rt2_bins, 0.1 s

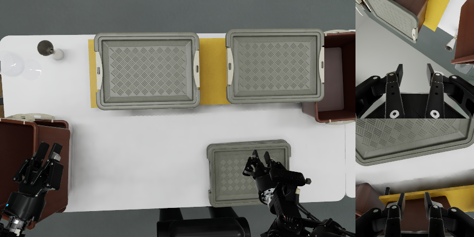R 359 -142 161, 52 -11 -85, 21 98 0, 34. L 424 426 319, 87 -28 -41, 0 82 -58, 46. Camera 523 181 1033, -5 -8 -100, -2 -100 8

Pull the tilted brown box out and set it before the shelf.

0 120 108 124 129 135 134 159 120 136 126 132 128 123 120
